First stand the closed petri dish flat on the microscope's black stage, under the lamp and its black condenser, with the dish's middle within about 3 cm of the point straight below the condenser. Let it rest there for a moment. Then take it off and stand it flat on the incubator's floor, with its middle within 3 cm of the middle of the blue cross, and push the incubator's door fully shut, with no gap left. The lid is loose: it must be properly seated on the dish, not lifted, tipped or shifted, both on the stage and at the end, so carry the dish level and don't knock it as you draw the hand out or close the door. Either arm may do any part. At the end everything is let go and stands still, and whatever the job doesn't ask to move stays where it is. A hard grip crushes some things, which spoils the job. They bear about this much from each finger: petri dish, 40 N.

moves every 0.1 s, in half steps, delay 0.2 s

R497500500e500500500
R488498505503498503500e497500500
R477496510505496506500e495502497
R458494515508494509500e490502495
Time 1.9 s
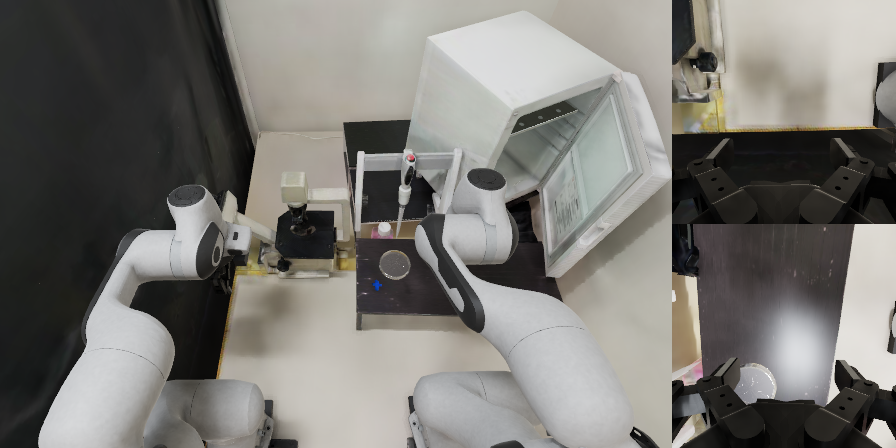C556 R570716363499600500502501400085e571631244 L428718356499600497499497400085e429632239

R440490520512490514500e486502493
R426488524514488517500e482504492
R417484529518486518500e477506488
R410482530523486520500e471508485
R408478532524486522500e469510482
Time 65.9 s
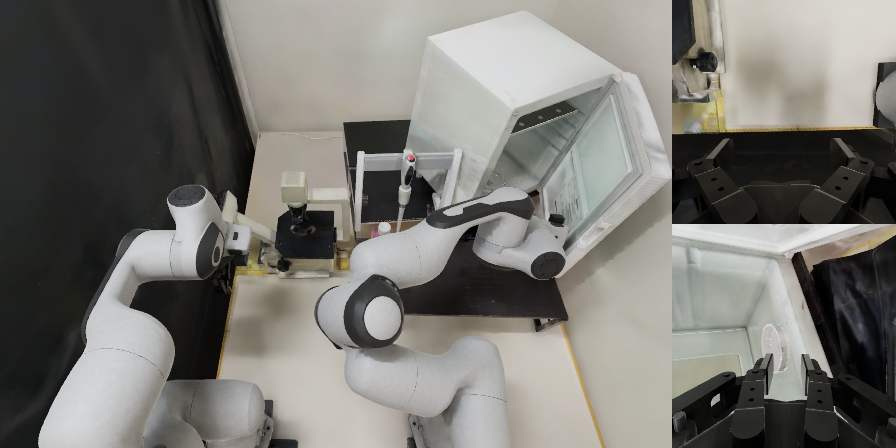C556 R624715408518552584491586449027e508661308 L428718356499600497499497400085e429632239

R488488508
R490486506
R490488506
R493492504
R497496503
hold
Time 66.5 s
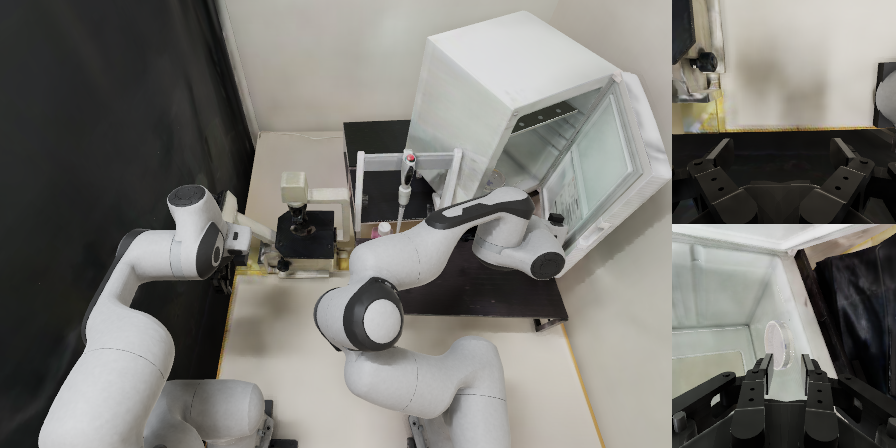C556 R623714408517551584491586450027e508661307 L428718356499600497499497400085e429632239

hold
hold
hold
hold
hold
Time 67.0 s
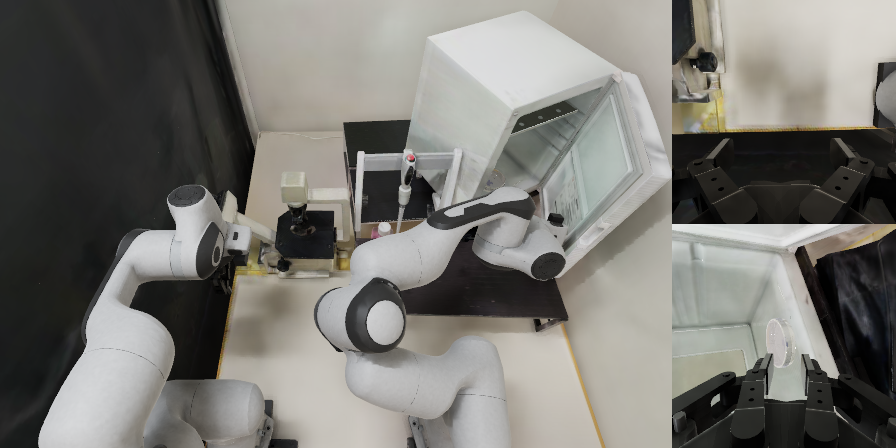C556 R623714408516550585489586451027e508659305 L428718356499600497499497400085e429632239

R497488479499506498500
R495478457499510498500
R489468433497514500489
R481462416496518501489
R478458408494520500490
R479454405496520498492
R480448404496522495492e440570396
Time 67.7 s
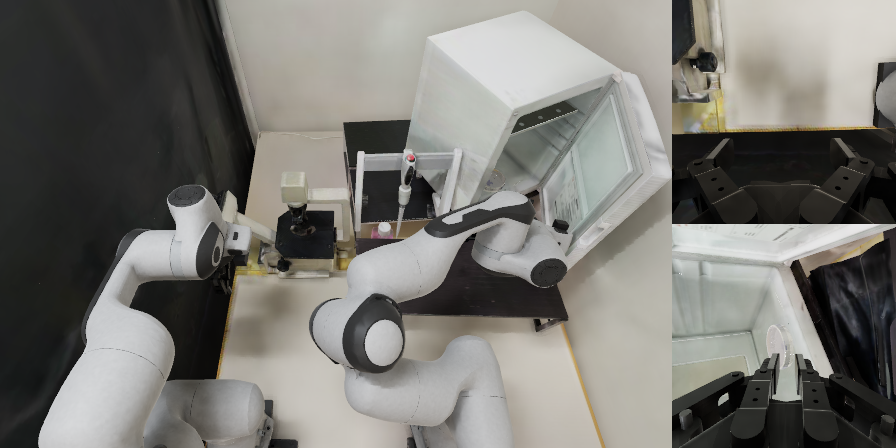C556 R623710400521552583485586450016e506658297 L428718356499600497499497400085e429632239

R485442402498524494493e440582396
R487452427499518493500
R492440414500520494495
R501428397499526496495
R517406379499530496493
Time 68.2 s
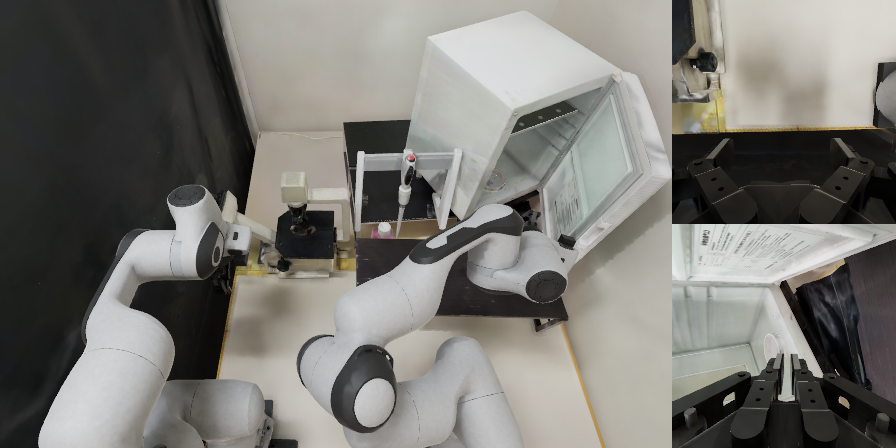C556 R621704385529555578479584450008e501661280 L428718356499600497499497400085e429632239

R523392374500532494500
R532390378502530496500
R535392385500530497500e464580504
R545410403500526497500e478546530
R553426420499522498500
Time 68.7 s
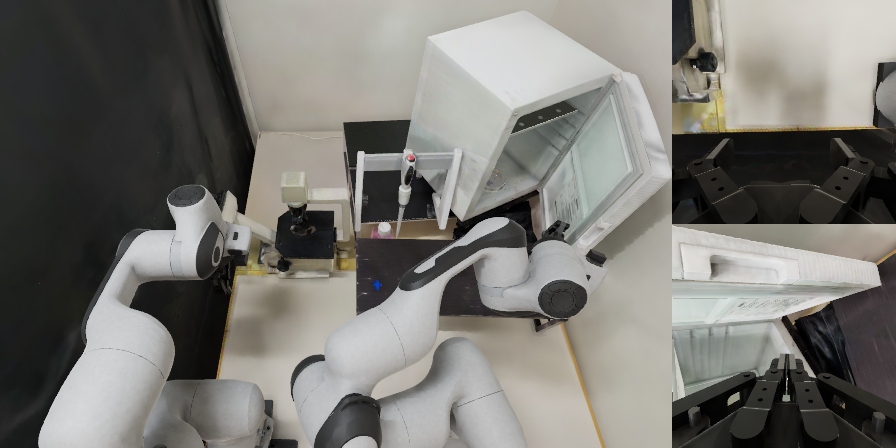C556 R627688365542557571470582451001e497669271 L428718356499600497499497400085e429632239

R551440440499518498499
R561450458497514500499
R572458470497510500499
R567468482
R579476490
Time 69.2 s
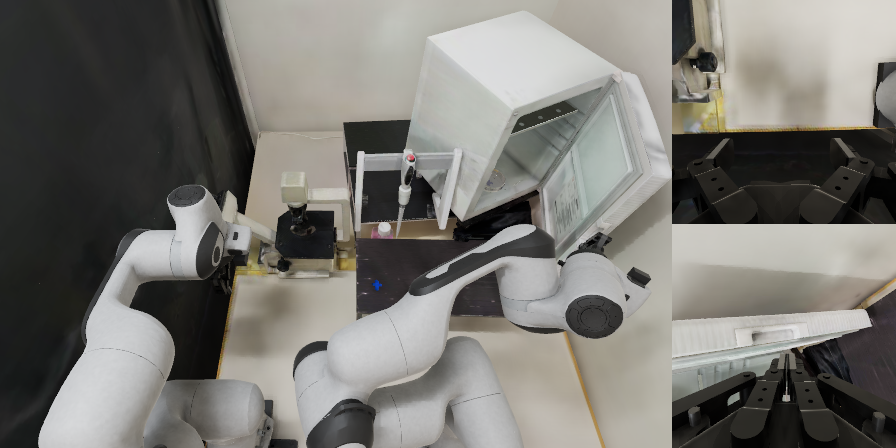C556 R638678351551556565466583456001e497669275 L428718356499600497499497400085e429632239

R590478494
R581478499
R589478508
R594474517
R574472518
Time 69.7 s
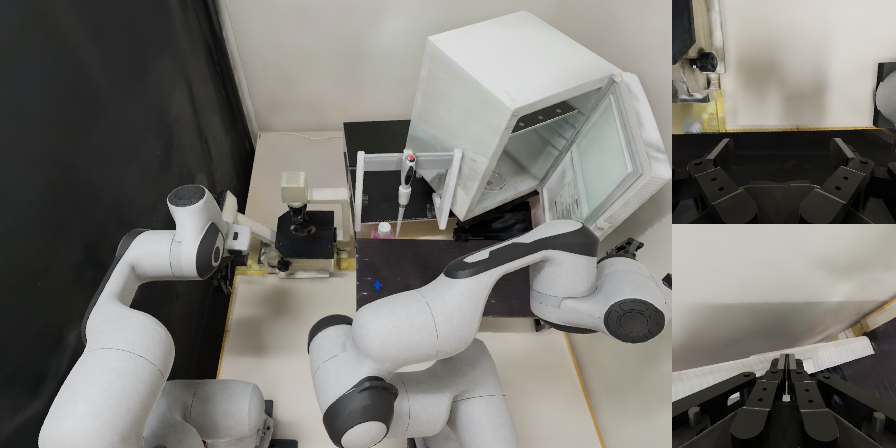C556 R651678346551558563464581455001e505657282 L428718356499600497499497400085e429632239

R565470539506496498499
R557470554507494496499
R540470550506494495499
R533472556506496495499
R526472557506496495499
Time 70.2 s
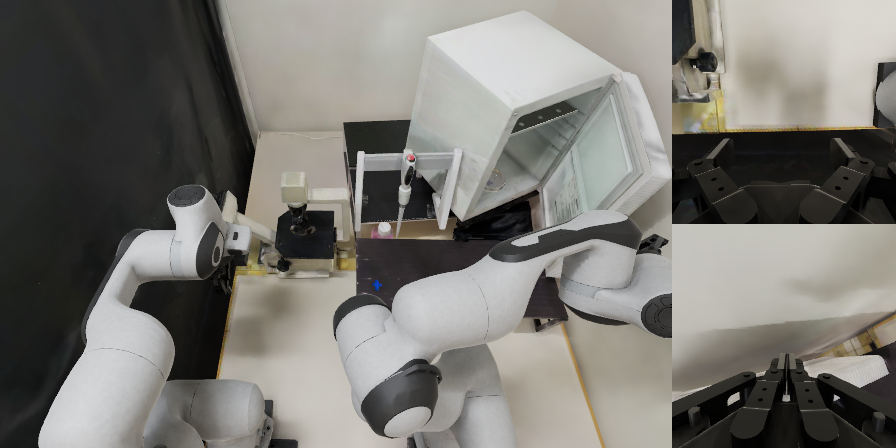C556 R662678349550559564464581454001e517644285 L428718356499600497499497400085e429632239

R520470557505496493499
R515470548505498493499
R514472544505498493499
R514472538505498493499
R513472536505498493499
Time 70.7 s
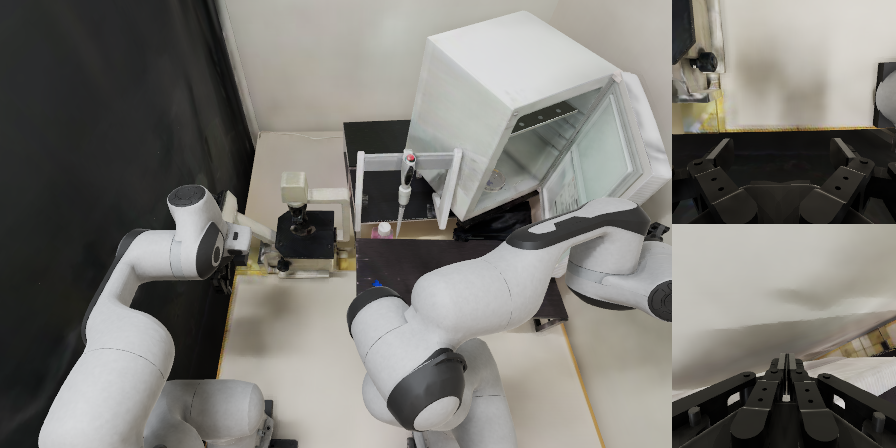C556 R666678356548558566465582454001e523639286 L428718356499600497499497400085e429632239

R513472536506498495499
R513472536506498495499
R513474536505498493499
R512474532505498493499
R509474526505500493499
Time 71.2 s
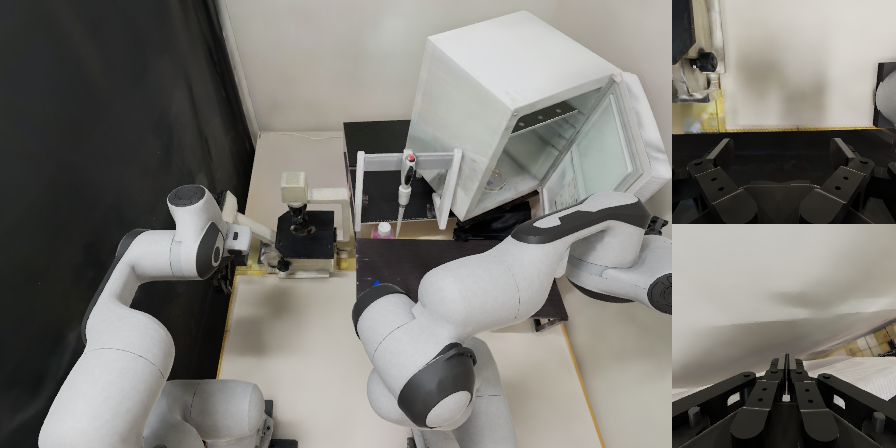C556 R667678360548557567466582454001e526637286 L428718356499600497499497400085e429632239

R508472522506500495499
R506472519505500496499
R504472517503500495499
R504472517503500495499
R505476515503500495499
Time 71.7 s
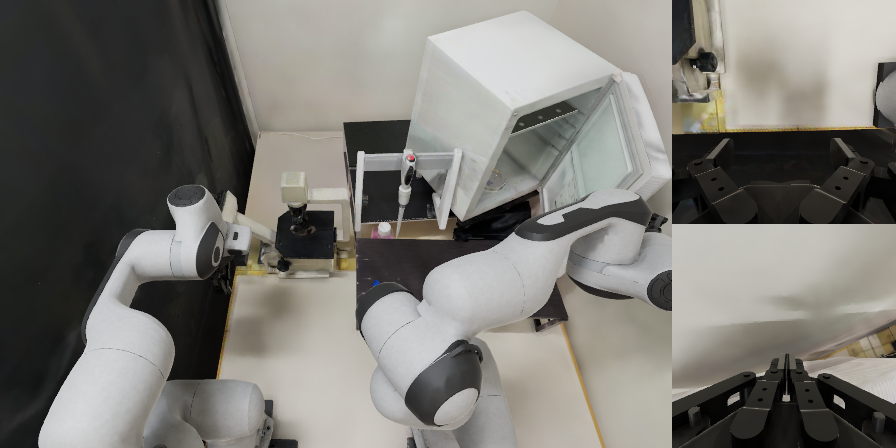C556 R668678362548557567467582454001e527636287 L428718356499600497499497400085e429632239

R504484507
R503492500
hold
hold
hold
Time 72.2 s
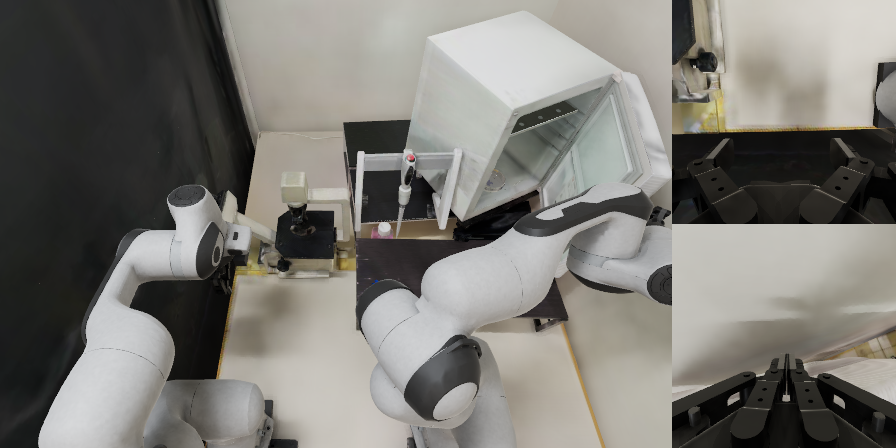C556 R669674364549554568469584455001e527636288 L428718356499600497499497400085e429632239

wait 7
R481502506501498502499
R465502512503496500499
R448502516503492500499
R435502516502490499499
R422502517503488497499
R414500516505486496499
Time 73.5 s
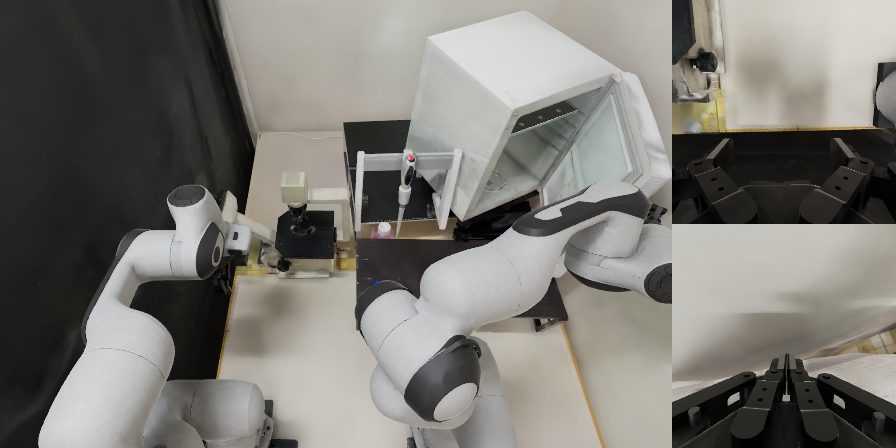C556 R666675366547554570469584456001e527637287 L428718356499600497499497400085e429632239

R403500523505482496499
R396500526505478496499
R393500529505474496499
R391500530503472497499
R417500517503478497499
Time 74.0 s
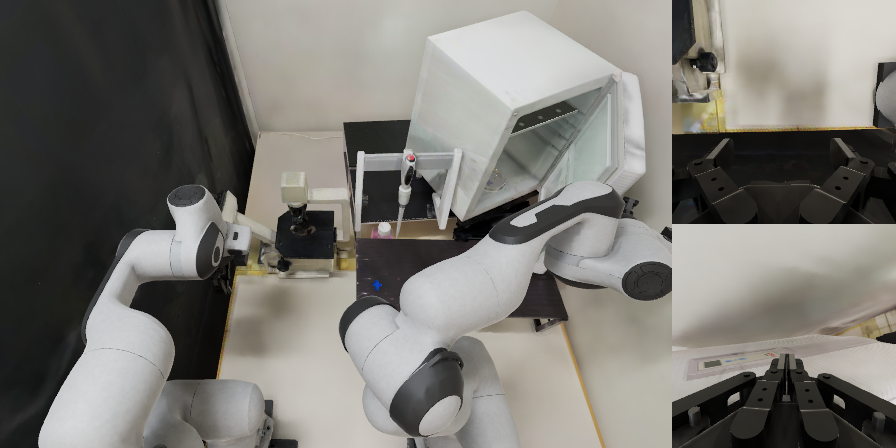C556 R654675373541551575476586455001e521640283 L428718356499600497499497400085e429632239

R418500518502478499499
R415502521503474500499
R427502516503478500499
R422502523501474502499
R416502528501472502499
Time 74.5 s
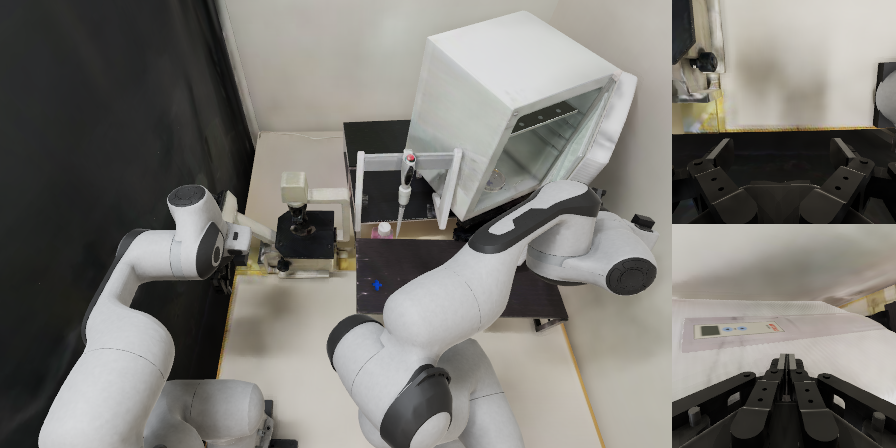C556 R640675380529551581484586452001e517643277 L428718356499600497499497400085e429632239

R410500533501470502499
R409496536503470500499
R415494536503472500499
R424492537503474500499
R435492535500480500499
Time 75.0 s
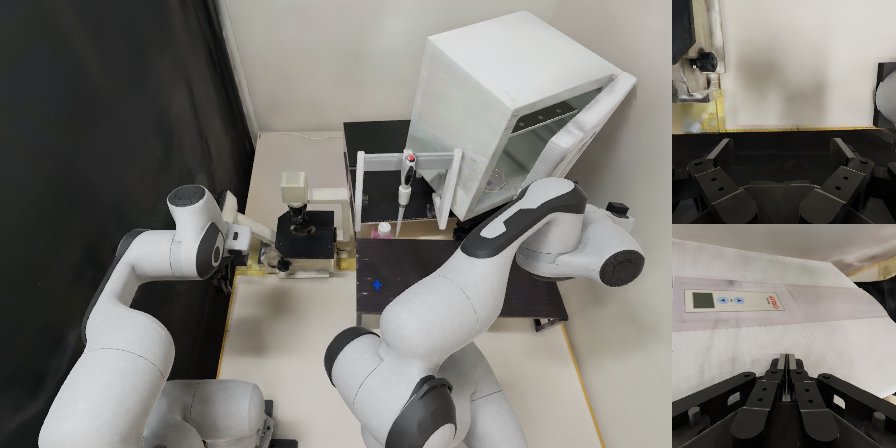C556 R625676389513551585493586450001e517643273 L428718356499600497499497400085e429632239

R445492534500484500499
R455494534500486500499e512492487
R459496532501488502499e515490490
R467496529501490502499
R472498529500492503499
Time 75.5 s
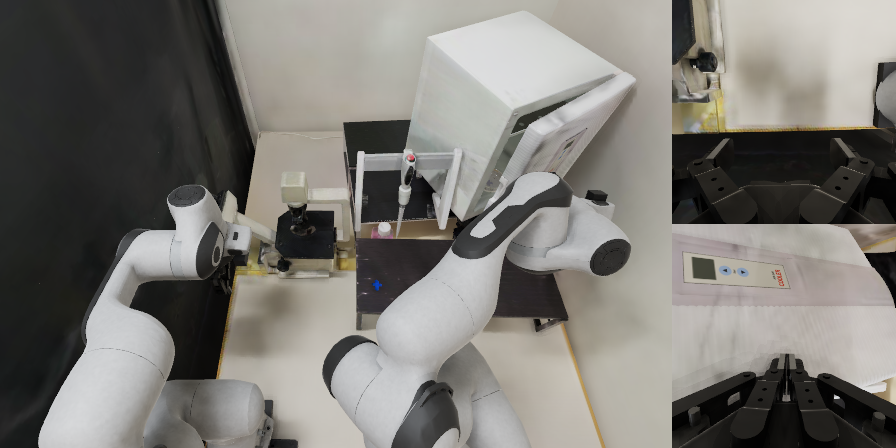C556 R616675394506550586498586450001e517643271 L428718356499600497499497400085e429632239

R479500528500492503499
R482500528500494503499
R485500529501494504499
R485500529501494504499
R487500527500496503499
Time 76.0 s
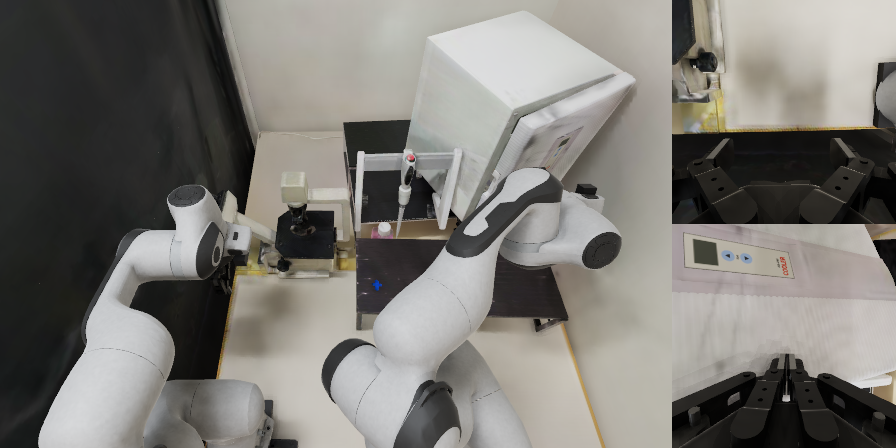C556 R612675397503550586500586450001e517643270 L428718356499600497499497400085e429632239

R488500526
R490500525
R492500525500498503499
R494500524
R494500524
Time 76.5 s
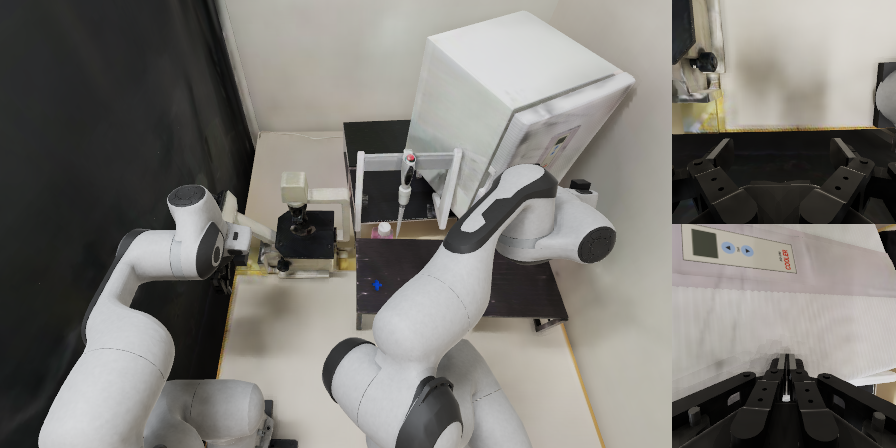C556 R609675400502550586502586450001e518643271 L428718356499600497499497400085e429632239

R495498525501498504499
R495498525
R496498522
R496498522
R496498522
R496498522
R496498522
R496498522
R494498524
R494498524
R494498524
R494498524
R494498524
R494498524
R494498524
R505498503
R520498483
R534498460500498503514
R544498438500498503514
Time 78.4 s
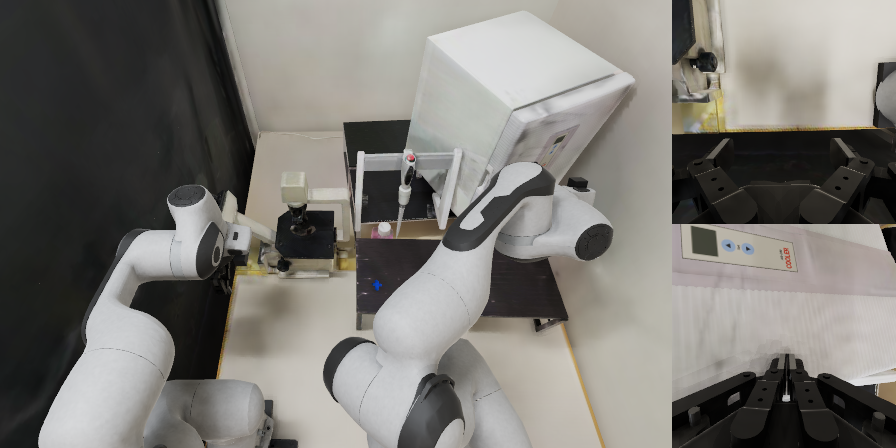C556 R609675401501550586501586450001e518642271 L428718356499600497499497400085e429632239

R534506442497496503513
R530514437496496501538
R523518441493496501537
R520518441493496501535
R514514446493496501522
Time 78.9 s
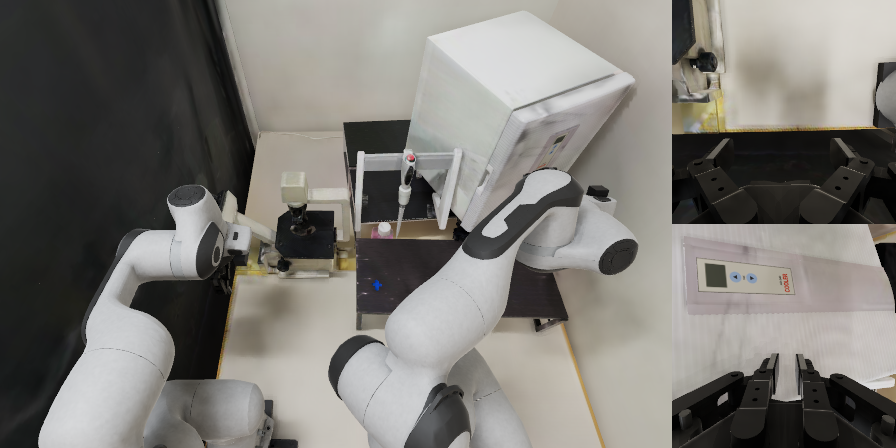C556 R616673394501548588500588452030e520641270 L428718356499600497499497400085e429632239

R511514448494498500540
R509514452494498500533
R506514455494498500532
R503514455493498498519
R503512455493498498506
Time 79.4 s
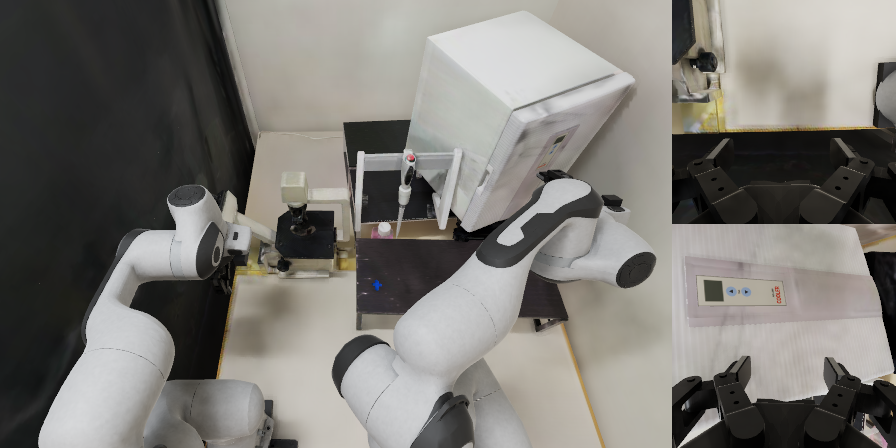C556 R620673389500547588500588453073e521641269 L428718356499600497499497400085e429632239

R502512456493498498500
R502512453494498500500
R499512459494498500500
R497512463493498498500
R494512468492498499500
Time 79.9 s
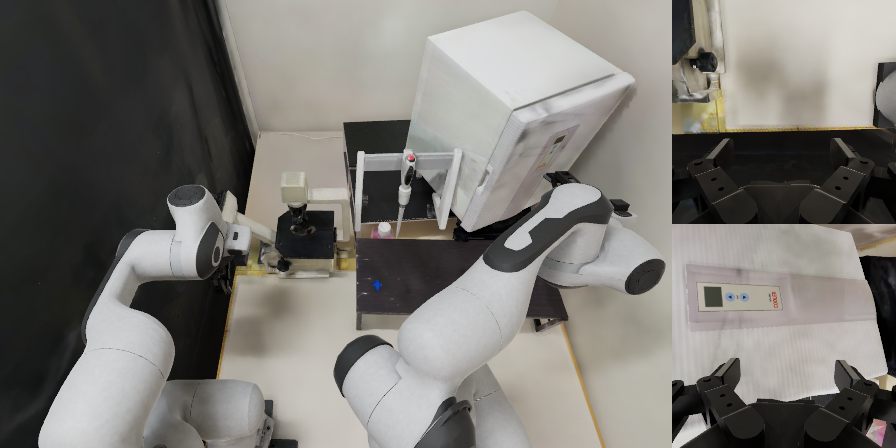C556 R622673386500547588500588453085e521640268 L428718356499600497499497400085e429632239

R492512470492498499500
R492512470493498498500
R495510470493500498500
R495508473
R493504480
